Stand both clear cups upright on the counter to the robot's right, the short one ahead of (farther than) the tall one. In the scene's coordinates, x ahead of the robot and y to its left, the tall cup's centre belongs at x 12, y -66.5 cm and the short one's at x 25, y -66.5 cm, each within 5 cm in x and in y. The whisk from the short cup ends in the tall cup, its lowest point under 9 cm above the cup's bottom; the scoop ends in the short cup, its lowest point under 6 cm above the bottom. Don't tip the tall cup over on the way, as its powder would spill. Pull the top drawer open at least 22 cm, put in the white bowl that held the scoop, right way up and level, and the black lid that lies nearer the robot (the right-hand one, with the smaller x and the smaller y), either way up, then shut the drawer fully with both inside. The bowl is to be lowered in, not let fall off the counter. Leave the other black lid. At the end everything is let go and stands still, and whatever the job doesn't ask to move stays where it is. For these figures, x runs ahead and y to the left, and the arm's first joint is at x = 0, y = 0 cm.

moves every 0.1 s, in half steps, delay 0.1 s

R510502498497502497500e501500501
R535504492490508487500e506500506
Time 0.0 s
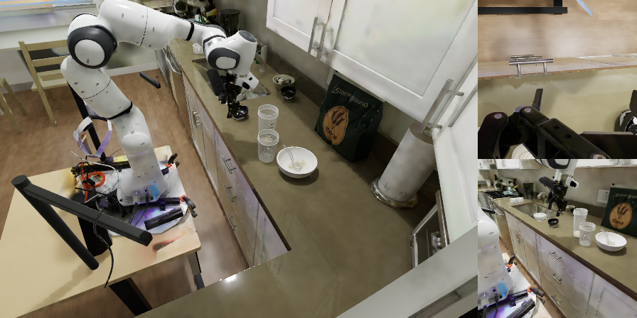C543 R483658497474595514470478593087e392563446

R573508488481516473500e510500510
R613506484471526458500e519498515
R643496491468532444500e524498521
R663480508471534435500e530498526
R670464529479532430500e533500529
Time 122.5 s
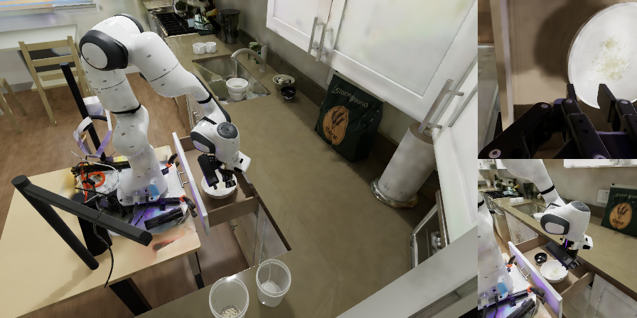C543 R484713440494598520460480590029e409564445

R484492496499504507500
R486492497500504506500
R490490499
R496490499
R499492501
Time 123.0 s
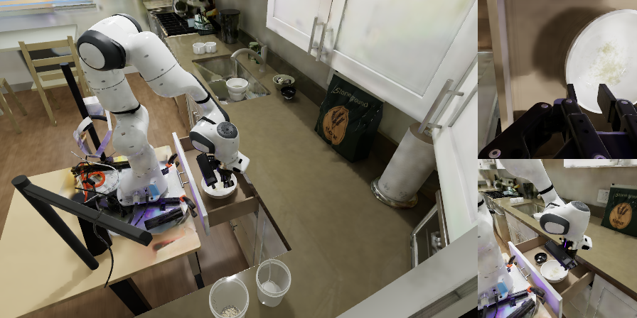C543 R482713440492598520462479590029e408564444

hold
hold
hold
R499504501
hold
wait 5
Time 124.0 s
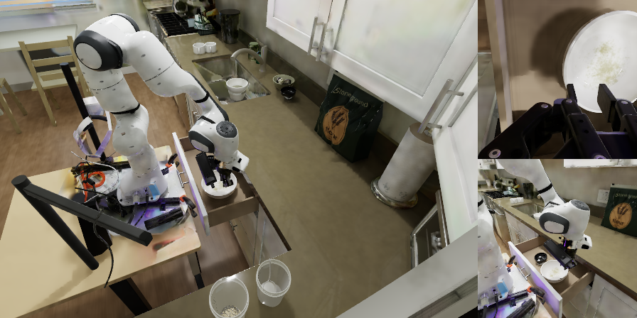C543 R482712440492598520463478590029e406564444

hold
R503502497
R503502497
R503502497
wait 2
R488500486501500501500
R473500474503500503500
R451496455507498507490
R433494443510498510490
R424488437513498510491
R420482436514498508492
R417478439516496507492
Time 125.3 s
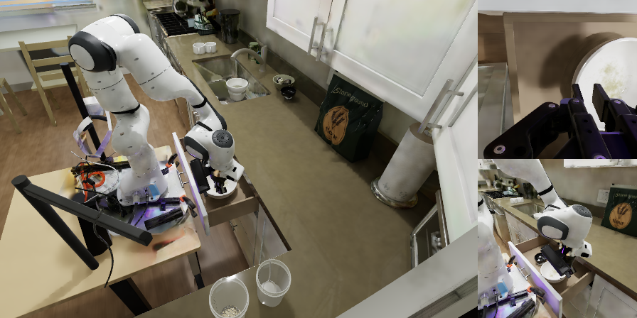C543 R474713431487597523466474590019e405564442

R416478440517496505492
R434480459514496503500
R434480459514496505493
R433480457514496505493
R430482451514496505494
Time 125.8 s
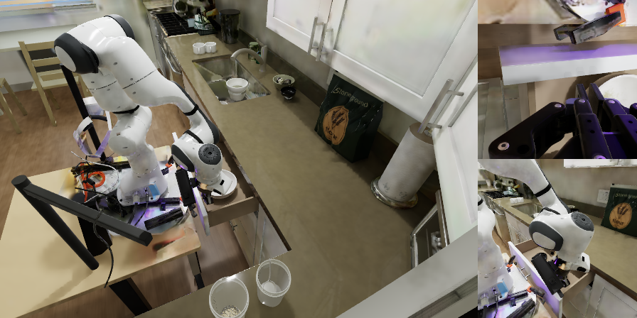C543 R461712420482594529467466588007e399564439

R436484449514496505500
R443488450513496504500
R461506462511496503495
R474526472508496500495
R486552480508496500500
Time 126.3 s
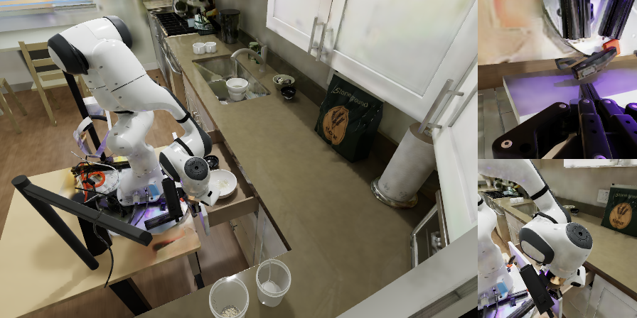C543 R450712412480591536468460586000e400564437

R498574484506496497500
R508570489
R515558493
R523536497
R531518500
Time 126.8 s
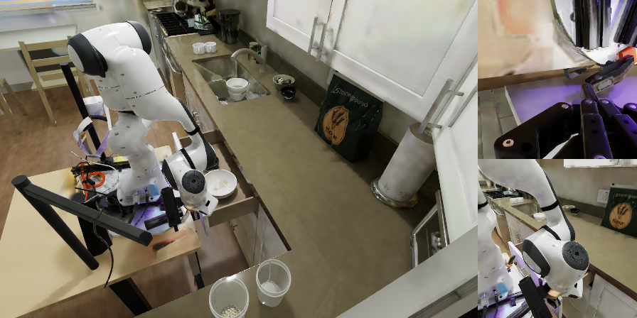C543 R449722411481591537468458585000e411565436

R535508504
R537502508
R538502509504498496500
R538502512506498494500
R547502515508498489500
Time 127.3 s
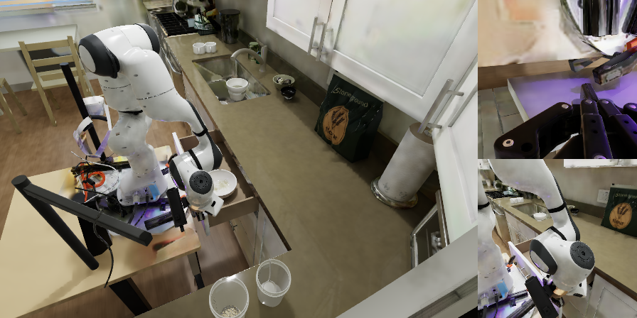C543 R454723412480591537468459585000e417567437

R560500522510498481500
R574500527511496477500
R583500533512496473500
R597498538514496469500
R605498544515496464500
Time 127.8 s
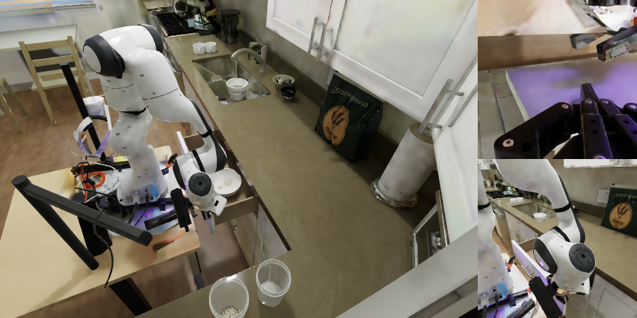C543 R462724416492590542464458583000e420567437

R588498536511494472500
R592498537512494470500
R595498540514496466500
R580498533511496472500
R588498536514496469500
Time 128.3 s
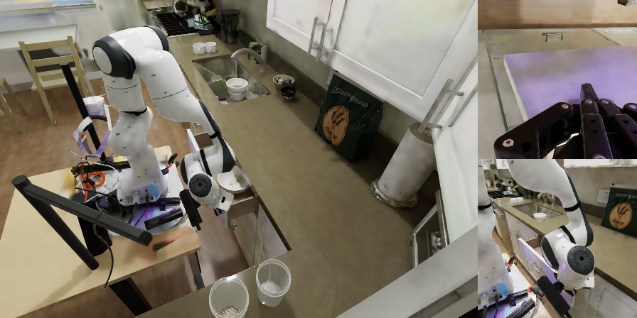C543 R474724421505588547457459580000e424568438

R597496541515496467500
R583496536514498472500
R591494541517496469500
R600494544519496466500
R584494537517498471500
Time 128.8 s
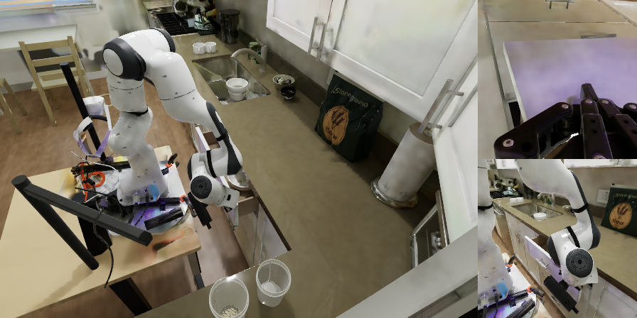C543 R486724427518584552450463578000e429570439

R593494540518498467500
R601494542518498464500
R585494536517498469500
R584492534514496472500
R584492531512496476500
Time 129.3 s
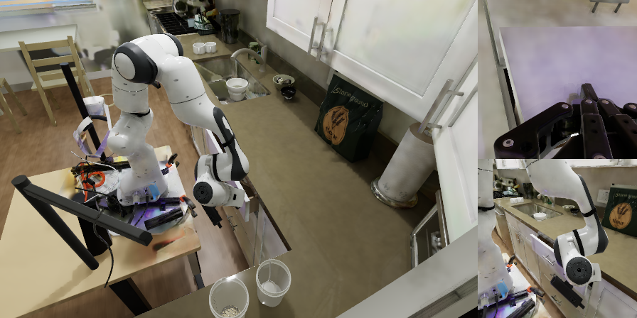C543 R499724433531575558444465575000e436574439

R584492531510498479500
R584492531508498483500
R575492529508500486500
R567492526507500487500
R557492522507500490500
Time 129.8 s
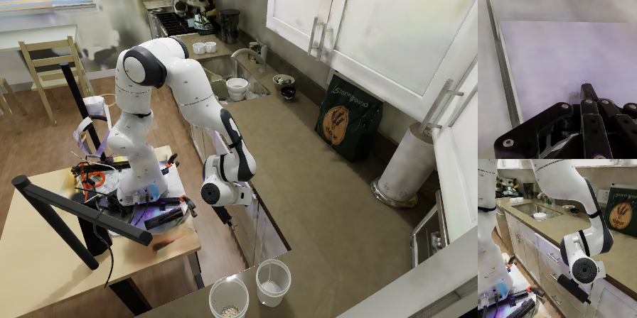C543 R508724436535572560441467574000e440576440

R551492519506500491500
R550492518506500491500
R550492518506500491500
R551492519506502491500
R551490519504502493500
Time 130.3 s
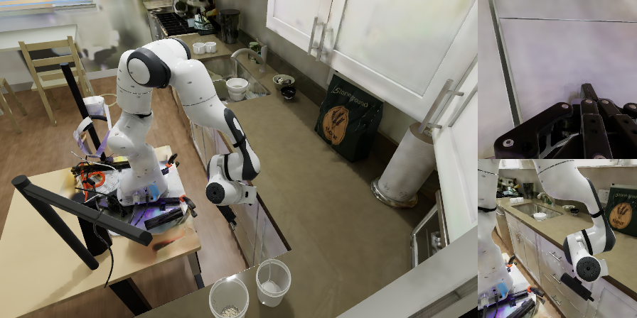C543 R511725438535572560440467573000e441577440

R555490520504502493500
R561490523504502493500
R561490523504502493500
R561490523504502493500
R544484515504502493500
R527480507506502491500
R506474497506502491500
R484468485506502491500
R473452479506502491516
R461436477504500493516
R452408475506500494540
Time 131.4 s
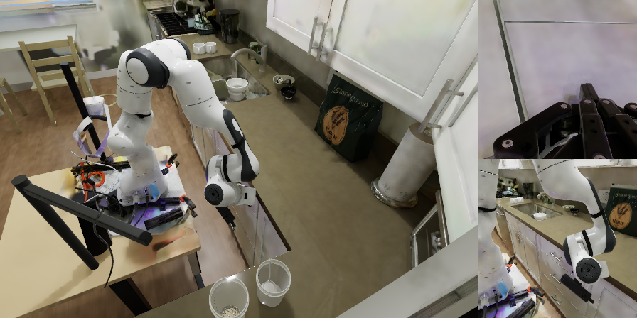C543 R509724435535572560441468574006e440576439

R446382475507500493534
R450382482507502493540
R457390489507502493533
R467420502507502496524
R479448510507500496515
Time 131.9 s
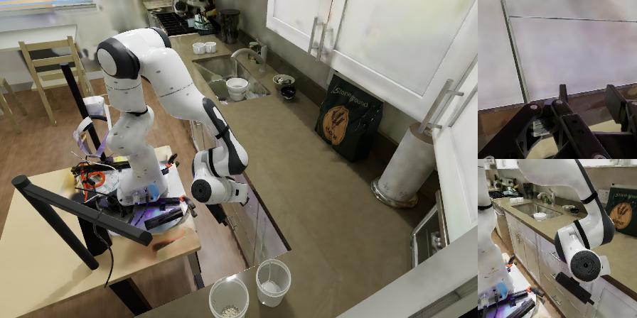C543 R502709428536572560440469574049e425569438

R486470514506500497506
R490482513507500498500
R490486510
R494486509
R494486506
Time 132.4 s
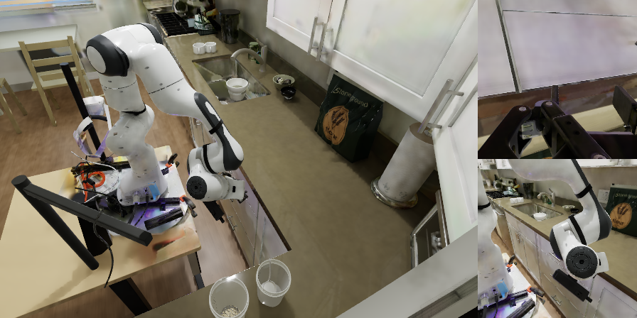C543 R501706429537570561440468573059e420567438

R497488503
R500492503
R500496503
hold
hold
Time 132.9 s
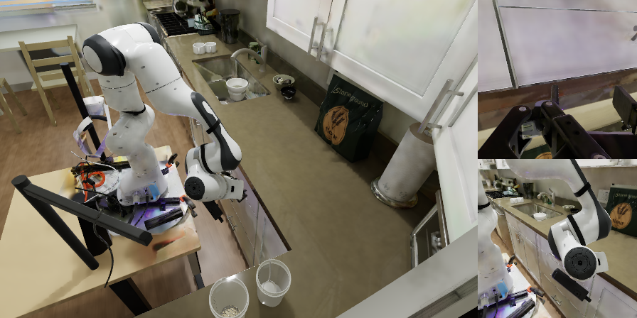C543 R500704429538569562440467573059e418567438

hold
hold
hold
hold
hold
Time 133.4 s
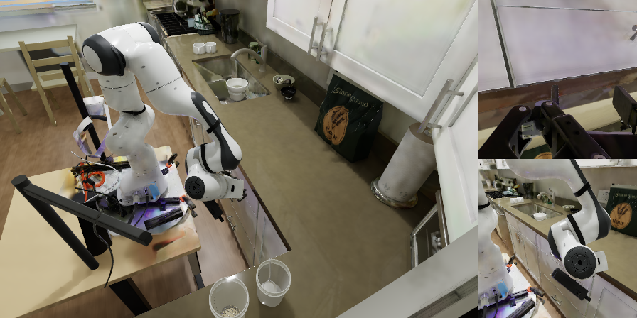C543 R500704430538569562440467573059e418567438

hold
hold
hold
hold
hold
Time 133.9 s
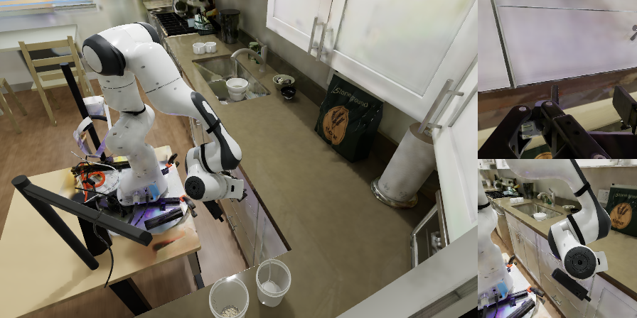C543 R500704430538569562440467573059e418567438

hold
hold
hold
hold
hold
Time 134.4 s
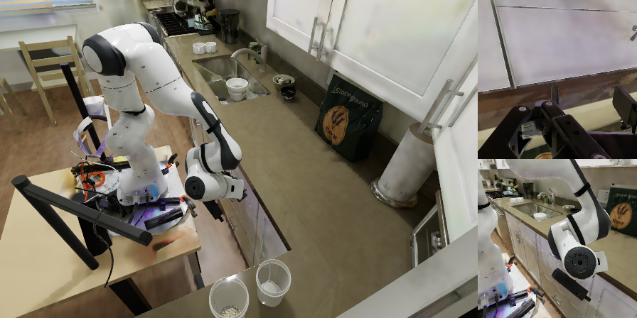C543 R500704430538569562440467573059e418567438

done
